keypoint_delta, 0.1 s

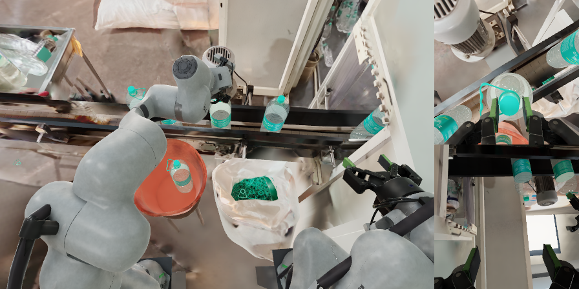R 368 579 245, -9 54 83, -100 -2 -9, 87. L 8 781 599, 27 87 40, 83 1 -56, 36. Camera 1115, 0 89 45, 100 0 0

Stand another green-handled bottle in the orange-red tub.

L501502502472500522532500481
